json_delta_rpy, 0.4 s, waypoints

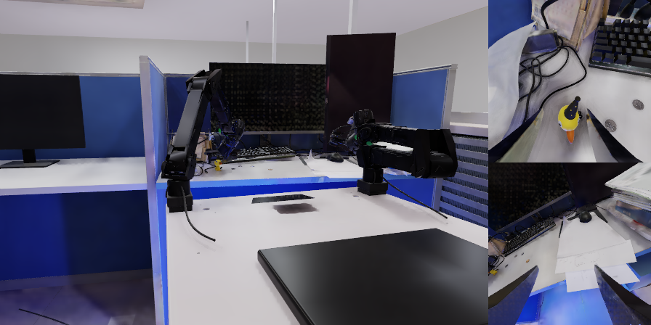R 230 -341 123, 93 -16 -32, -27 -89 -35, 86. L 490 122 41, 71 28 -65, 34 -94 -3, 66. Camera -847 330 293, 95 -24 -19, -24 -97 0

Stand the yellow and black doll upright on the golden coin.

{"left": {"position": {"x": 3.4, "y": -2.3, "z": -3.3}, "rotation": {"roll": -0.5, "pitch": 0.0, "yaw": -1.1}, "grip": 0.76}}
